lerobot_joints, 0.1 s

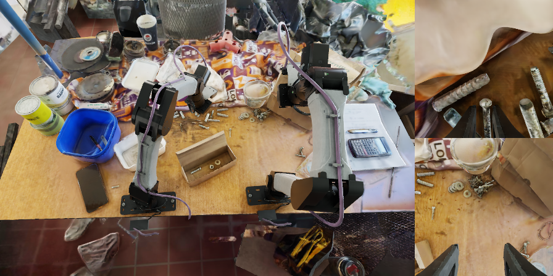R joints -9 66 79 -75 -4 -8, 250 -257 275, 47 0 -88, 0 -100 1, 37. L joints -27 125 88 -41 3 15, 400 15 16, 16 -14 -98, -68 -73 0, 13. Camera -179 25 874, 45 -3 -89, -7 -100 0
{"right_j1.pos": -9.3, "right_j2.pos": 66.1, "right_j3.pos": 78.7, "right_j4.pos": -75.0, "right_j5.pos": -4.0, "right_j6.pos": -8.2, "right_grip.pos": 41, "left_j1.pos": -27.4, "left_j2.pos": 125.4, "left_j3.pos": 88.5, "left_j4.pos": -41.5, "left_j5.pos": 3.0, "left_j6.pos": 15.3, "left_grip.pos": 15}

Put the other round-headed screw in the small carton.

{"right_j1.pos": -9.3, "right_j2.pos": 66.1, "right_j3.pos": 78.7, "right_j4.pos": -75.0, "right_j5.pos": -4.0, "right_j6.pos": -8.2, "right_grip.pos": 42, "left_j1.pos": -27.5, "left_j2.pos": 125.3, "left_j3.pos": 87.9, "left_j4.pos": -41.3, "left_j5.pos": 3.1, "left_j6.pos": 14.7, "left_grip.pos": 6}
